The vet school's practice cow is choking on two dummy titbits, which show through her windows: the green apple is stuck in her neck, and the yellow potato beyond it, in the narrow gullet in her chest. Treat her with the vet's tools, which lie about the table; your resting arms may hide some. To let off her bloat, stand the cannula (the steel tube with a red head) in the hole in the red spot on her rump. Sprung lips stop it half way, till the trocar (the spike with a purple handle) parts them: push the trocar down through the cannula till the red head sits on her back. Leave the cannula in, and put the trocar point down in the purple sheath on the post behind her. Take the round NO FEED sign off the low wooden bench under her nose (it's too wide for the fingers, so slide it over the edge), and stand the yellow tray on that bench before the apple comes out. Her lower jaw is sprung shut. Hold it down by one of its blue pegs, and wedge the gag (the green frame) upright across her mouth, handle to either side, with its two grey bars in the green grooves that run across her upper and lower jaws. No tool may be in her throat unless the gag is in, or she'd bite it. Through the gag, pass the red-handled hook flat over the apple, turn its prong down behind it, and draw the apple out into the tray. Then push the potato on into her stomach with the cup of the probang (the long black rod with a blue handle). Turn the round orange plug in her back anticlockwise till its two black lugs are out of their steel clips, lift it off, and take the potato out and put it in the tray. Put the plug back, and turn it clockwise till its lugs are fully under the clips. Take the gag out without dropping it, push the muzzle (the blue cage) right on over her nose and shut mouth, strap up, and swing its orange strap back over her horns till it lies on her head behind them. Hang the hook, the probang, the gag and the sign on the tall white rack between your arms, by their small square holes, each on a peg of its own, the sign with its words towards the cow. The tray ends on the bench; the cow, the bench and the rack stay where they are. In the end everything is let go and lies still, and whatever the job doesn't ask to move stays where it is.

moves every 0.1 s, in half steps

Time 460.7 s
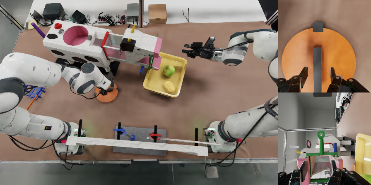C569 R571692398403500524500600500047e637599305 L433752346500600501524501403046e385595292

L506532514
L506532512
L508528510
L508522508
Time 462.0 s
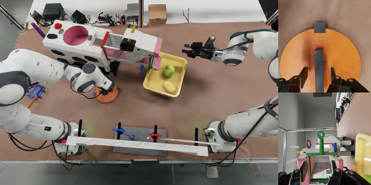C569 R571692398403500524500600500047e637599305 L433755347500600500523500403046e386597297

L502506502
hold
hold
hold
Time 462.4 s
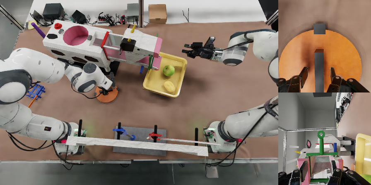C569 R571692398403500524500600500047e637599305 L434756347500600499523499403046e386598299

hold
L498498500502502500460
L498498500502502500460
L498498500500500500460
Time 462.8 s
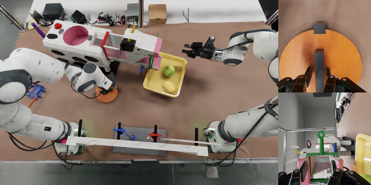C569 R571692398403500524500600500047e637599305 L433756347500600500522500403023e386598299

L500498500500500500472
L500498500500500500484
L500498500500500500484
L500498500500500500484
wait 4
L500466500
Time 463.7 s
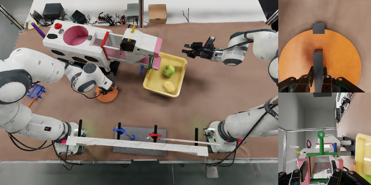C569 R571692398403500524500600500047e637599305 L434756347500600500523500403017e386597298

L500436500
L498390500
L492350502
L484322504508502504490
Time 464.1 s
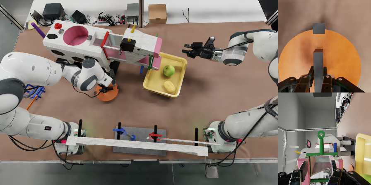C569 R571692398403500524500600500047e637599305 L436746347501600496523496403017e385595288

L480356504510500504490
L482356498508500502490
L490358492
L494348490
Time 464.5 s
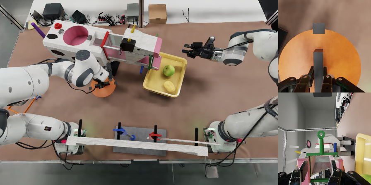C569 R571692398403500524500600500047e637599305 L434728348499600498524499403017e382592268

L498334494
L500324496
L500322496504502494490
L502324494502502494490
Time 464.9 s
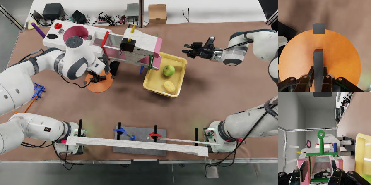C569 R571692398403500524500600500047e637599305 L433703348497600499524500403017e377593252

L504326492502502494490
L504328492
L504330494
L500330498
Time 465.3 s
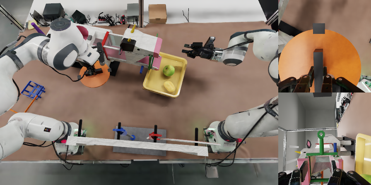C569 R571692398403500524500600500047e637599305 L434680348499600499525500403017e374595244

L488338522
L474346546
L460386570
L454422586
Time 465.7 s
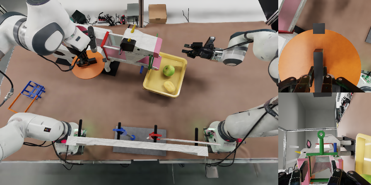C569 R571692398403500524500600500047e637599305 L430659352501600501525501403017e373595245

L452454596
L468476576496502502490
L468484578496502502490
L466486580
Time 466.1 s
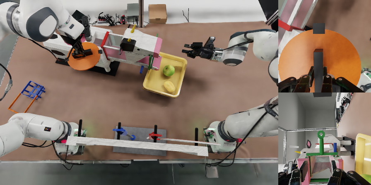C569 R571692398403500524500600500047e637599305 L425657363501600500526500403017e374593253

L458482590
L464482574
L462482580
L462482584
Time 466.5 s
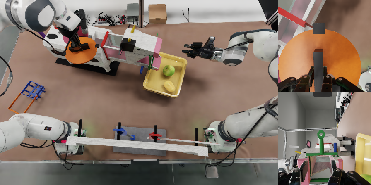C569 R571692398403500524500600500047e637599305 L419657373501600499526499404017e375592260

L456482594
L466482578
L464484582
L462484586
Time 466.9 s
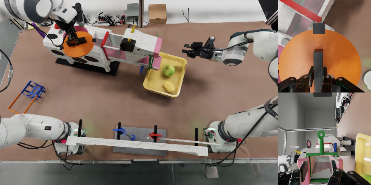C569 R571692398403500524500600500047e637599305 L414657383501600499526499404017e376591269

L456484596502506502490
L464482580
L462484584
L462484586
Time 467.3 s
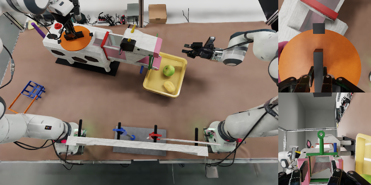C569 R571692398403500524500600500047e637599305 L409657393500600499526499403017e376592277

L456482594
L462482576
L460484578
L458486580
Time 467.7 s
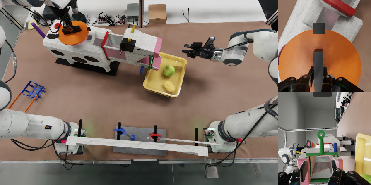C569 R571692398403500524500600500047e637599305 L404657403501600500526500403017e377593285

L456486582
L464486568
L470500556
L478510542
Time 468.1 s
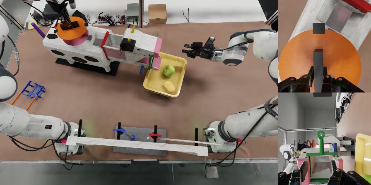C569 R571692398403500524500600500047e637599305 L399658412500600500526500403017e377595294

L482514534
L482512530
L486508526
L488506522
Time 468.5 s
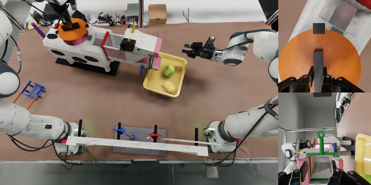C569 R571692398403500524500600500047e637599305 L398663415500600498526498403017e377596297

L490504518
L490506514
L488508512
L488510508
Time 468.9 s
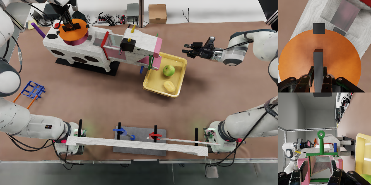C569 R571692398403500524500600500047e637599305 L398665416500600498526498403017e377596298

L488506508
L488502506
L488496506
L488492506
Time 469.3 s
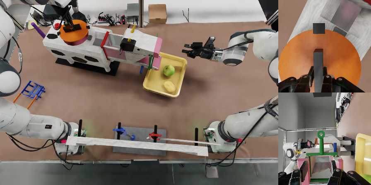C569 R571692398403500524500600500047e637599305 L398667416500600498526498403017e377596298

L488492506
L488492506
L488492506
L488492506
L488492506
L490492504
L494492502
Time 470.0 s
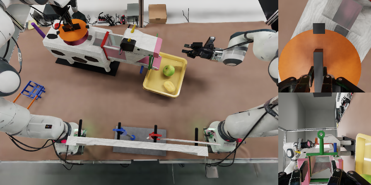C569 R571692398403500524500600500047e637599305 L397667417500600499524499403017e377596298

L498494498
L502494496
L502494496
L502494496
L502504494
L502512492
L502514492
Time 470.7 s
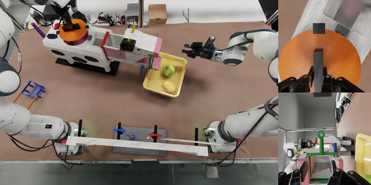C569 R571692398403500524500600500047e637599305 L396667417500600500524500403017e376596298

L502518490
L502516490
L502516490
L502516490
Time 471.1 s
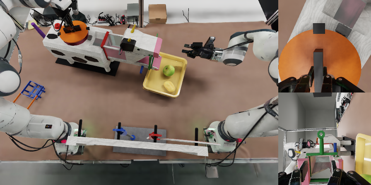C569 R571692398403500524500600500047e637599305 L396671417500600500524500403017e376596298

L502516490
L502514490
L502506492
L502500492
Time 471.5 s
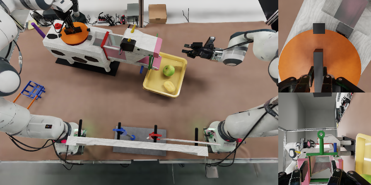C569 R571692398403500524500600500047e637599305 L396673417500600499524500403017e376596298

L502496492
L502496492
L502496492
L502496492
L502496492
L502496492
L502496492
L502496492502502500490
L502498492
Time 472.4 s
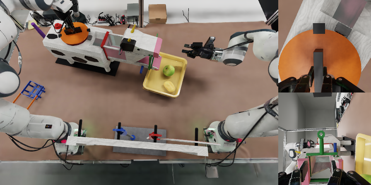C569 R571692398403500524500600500047e637599305 L396673416500600500523500403017e376596297

L502500494
hold
hold
hold
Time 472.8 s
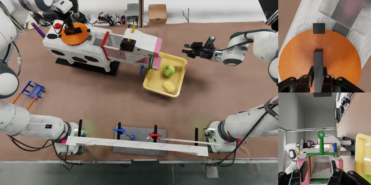C569 R571692398403500524500600500047e637599305 L397673415500600500523501403017e376596296

hold
hold
hold
hold
hold
hold
L500500502
L498500504
L498500504
L500500504
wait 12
L500502504
L500504506498500500490
L500504504
L500504504
hold
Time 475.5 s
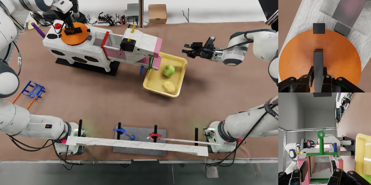C569 R571692398403500524500600500047e637599305 L396673416500600500523500403017e376596297

hold
hold
hold
hold
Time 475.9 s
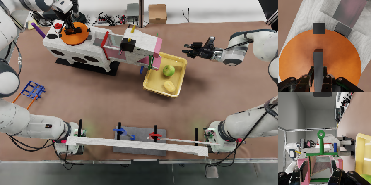C569 R571692398403500524500600500047e637599305 L396673417500600500523500403017e376596297

hold
hold
hold
hold
L500502498
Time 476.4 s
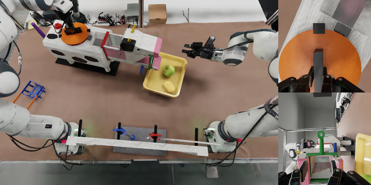C569 R571692398403500524500600500047e637599305 L396673416500600500523500403017e376596297

L500504500
L500510500
L500512500
L498518500
L498520500
L498518500
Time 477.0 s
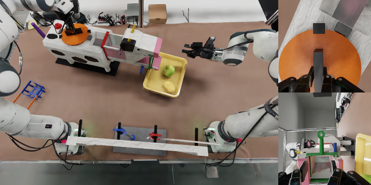C569 R571692398403500524500600500047e637599305 L396675416500600498523499403017e376596298

L498520500
L498522498
L498518498
L498516498
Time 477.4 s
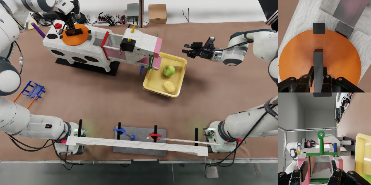C569 R571692398403500524500600500047e637599305 L396676417500600498523498403017e376597299

L498514498
L498514498
L498514498
L498514498
L498514498
L500514496
L500514496
L500512496502508500490
